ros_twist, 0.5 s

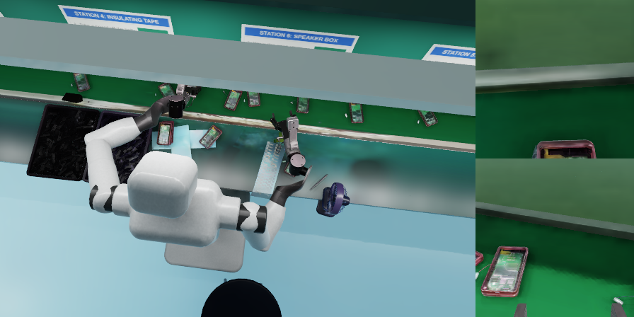R 472 -318 102, 92 28 -28, 29 -96 0, 71. L 588 119 35, 73 -1 -68, -1 -100 2, 58. Camera -35 -198 1336, 23 4 -97, 14 -99 -1

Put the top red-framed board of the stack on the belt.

right_twist: {linear: {x: 0.000, y: 0.000, z: 0.000}, angular: {x: 0.00, y: 0.00, z: 0.00}}
right_gripper: {position: 0.071}
left_twist: {linear: {x: 0.008, y: 0.004, z: -0.060}, angular: {x: 0.01, y: -0.01, z: 0.03}}
left_gripper: {position: 0.018}
